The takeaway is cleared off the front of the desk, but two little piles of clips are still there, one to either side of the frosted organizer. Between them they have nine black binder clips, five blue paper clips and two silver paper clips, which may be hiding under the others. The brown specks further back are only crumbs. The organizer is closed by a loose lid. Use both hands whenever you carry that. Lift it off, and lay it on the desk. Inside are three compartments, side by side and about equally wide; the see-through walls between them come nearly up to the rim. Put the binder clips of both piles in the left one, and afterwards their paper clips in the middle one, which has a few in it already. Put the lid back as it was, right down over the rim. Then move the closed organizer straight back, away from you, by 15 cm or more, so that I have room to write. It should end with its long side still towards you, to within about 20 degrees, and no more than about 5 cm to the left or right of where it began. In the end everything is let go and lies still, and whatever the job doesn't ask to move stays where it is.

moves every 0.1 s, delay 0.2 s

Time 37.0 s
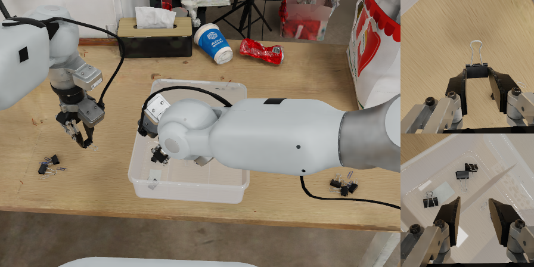C549 R486687404485584552567470568034e573588326 L439692411500600500441500419023e420586329

R538500500496501498500 L534490495500504500490
R537501499495501499500 L533492495500504500490
R537501498495501498500e509481487 L534494495500503500490
R536501500496501498500e503477486 L534496495500503500490e508500502
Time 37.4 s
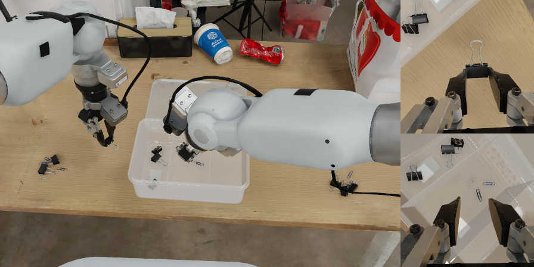C549 R499686402487588546567473569034e578581321 L452688409500600500438500422023e425583329

R537499501496501498500 L534497495500504500490e508502503
R539500500496501498500 L537500494500504499490
R538500501496502498500e507487489 L534501493499503500490
R536500500496502498500e502485489 L527512494499503500490
